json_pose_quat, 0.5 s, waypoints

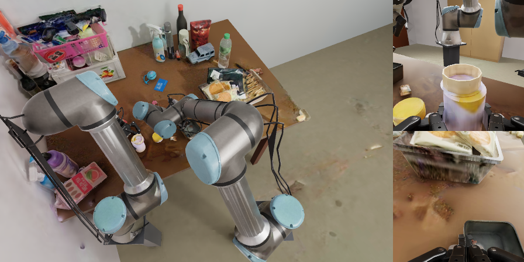R 474 45 38, 27 -59 -76, -85 -52 10, 4. L 353 279 43, -55 -75 -37, -81 59 0, 52. Camera -152 8 1055, 49 -1 -87, -2 -100 0
{"right": {"position": [0.474, 0.045, 0.038], "rotation": [0.210, 0.827, -0.443, 0.274], "gripper": 0.004}, "left": {"position": [0.353, 0.279, 0.043], "rotation": [0.500, 0.376, -0.738, 0.254], "gripper": 0.052}}

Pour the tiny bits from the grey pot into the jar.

{"right": {"position": [0.474, 0.045, 0.058], "rotation": [0.211, 0.827, -0.444, 0.274], "gripper": 0.000}, "left": {"position": [0.353, 0.280, 0.043], "rotation": [0.499, 0.377, -0.737, 0.257], "gripper": 0.013}}
